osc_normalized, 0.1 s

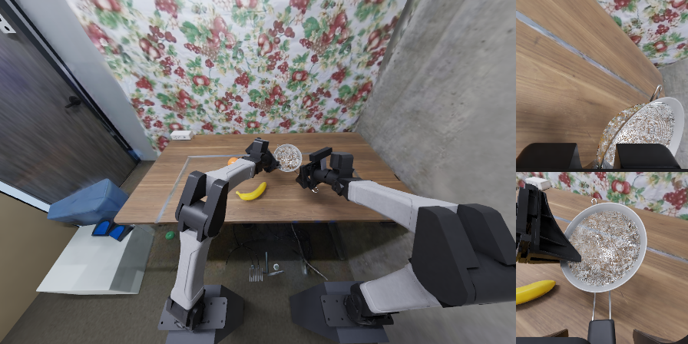R 445 -170 126, 77 45 -45, 50 -86 -1, 74. L 528 -66 122, 69 -50 -52, 6 -68 73, 6. Camera 5 41 634, 69 0 -73, -2 -100 -2

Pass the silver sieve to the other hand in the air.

[0.000, 0.000, 0.000, 0.000, 0.000, 0.000, -1.00, 0.001, 0.003, 0.000, 0.000, 0.000, 0.000, 1.00]
